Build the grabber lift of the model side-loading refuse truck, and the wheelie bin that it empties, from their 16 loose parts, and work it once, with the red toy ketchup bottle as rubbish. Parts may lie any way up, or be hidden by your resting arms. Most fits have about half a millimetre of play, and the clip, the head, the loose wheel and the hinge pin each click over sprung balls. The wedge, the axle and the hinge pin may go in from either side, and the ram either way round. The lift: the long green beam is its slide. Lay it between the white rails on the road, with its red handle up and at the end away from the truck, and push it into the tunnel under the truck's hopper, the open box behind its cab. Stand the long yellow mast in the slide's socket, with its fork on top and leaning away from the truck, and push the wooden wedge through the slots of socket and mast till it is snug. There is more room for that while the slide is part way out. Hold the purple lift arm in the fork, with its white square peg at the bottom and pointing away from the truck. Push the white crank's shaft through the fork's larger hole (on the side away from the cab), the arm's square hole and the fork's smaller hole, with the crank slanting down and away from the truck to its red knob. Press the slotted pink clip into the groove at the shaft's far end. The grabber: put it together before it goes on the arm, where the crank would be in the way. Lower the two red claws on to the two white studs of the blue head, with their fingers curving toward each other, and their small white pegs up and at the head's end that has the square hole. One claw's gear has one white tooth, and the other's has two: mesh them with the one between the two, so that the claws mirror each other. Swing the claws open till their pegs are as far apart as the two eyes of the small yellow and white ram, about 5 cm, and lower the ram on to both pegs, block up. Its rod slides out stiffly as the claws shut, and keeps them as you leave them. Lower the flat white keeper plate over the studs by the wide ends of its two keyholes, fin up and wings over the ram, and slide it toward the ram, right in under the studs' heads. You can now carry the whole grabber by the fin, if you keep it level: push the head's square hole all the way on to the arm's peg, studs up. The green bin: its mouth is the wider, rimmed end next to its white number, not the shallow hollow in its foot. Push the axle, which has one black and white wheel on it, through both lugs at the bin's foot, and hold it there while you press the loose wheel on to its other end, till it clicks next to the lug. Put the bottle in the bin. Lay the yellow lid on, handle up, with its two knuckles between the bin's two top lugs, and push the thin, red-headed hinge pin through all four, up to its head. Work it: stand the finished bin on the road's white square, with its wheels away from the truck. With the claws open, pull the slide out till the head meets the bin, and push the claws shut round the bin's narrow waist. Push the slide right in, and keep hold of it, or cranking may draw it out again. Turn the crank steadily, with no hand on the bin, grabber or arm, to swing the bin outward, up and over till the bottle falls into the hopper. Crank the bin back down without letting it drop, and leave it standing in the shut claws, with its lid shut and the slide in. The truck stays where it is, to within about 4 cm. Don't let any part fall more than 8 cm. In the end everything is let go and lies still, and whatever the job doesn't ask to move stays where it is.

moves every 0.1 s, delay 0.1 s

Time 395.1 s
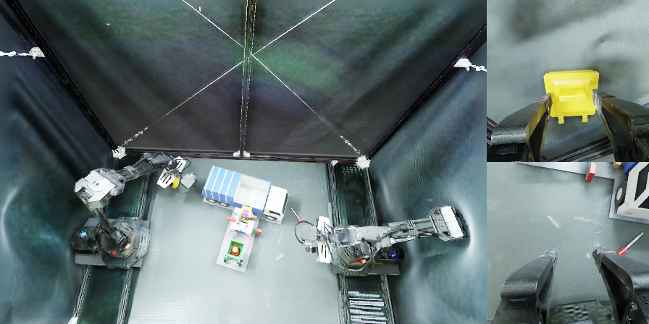C564 R564770299452587506512500599036 L431813379503600505447506416045

L501501499
hold
hold
L501501498
hold
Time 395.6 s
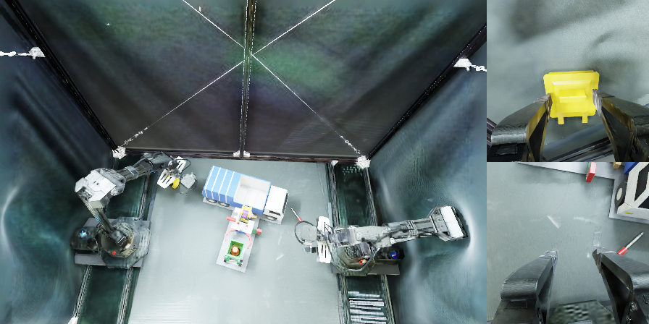C564 R564770299452587506512500599036 L431813379503600505447506416045

hold
L500500500500500500460
L500500500500500500460
L500500500500500500469
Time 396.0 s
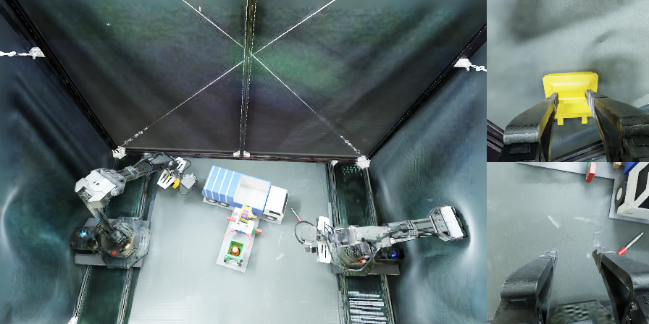C564 R564770299452587506512500599036 L431813379503600505446506416030

L500501500500500500471
L500501500500500500471
L500501500500500500471
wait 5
L500495500
L499489500
L499480500
L501471502
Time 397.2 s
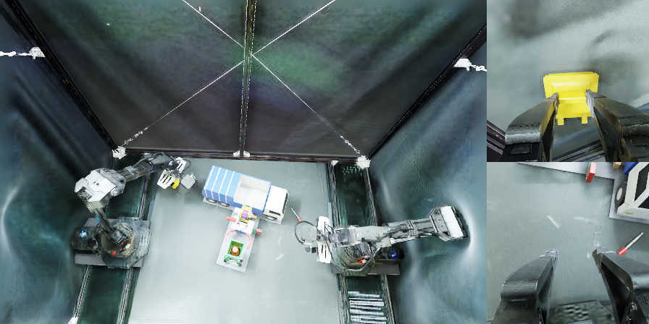C564 R564770299452587506512500599036 L430812378502600503446504416030

L506456500502494499490
L513444497502488498490
L519443489502483498490
L524447484502481498490
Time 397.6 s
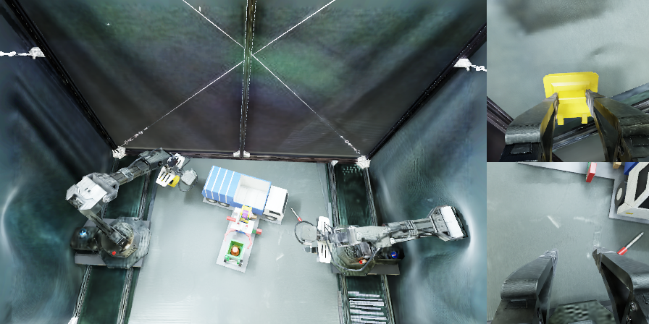C564 R564770299452587506512500599036 L433797374500600503462503408030

L528453479502480498490
L530456477502480498490
L532460474502480498490
L533462473502479498490
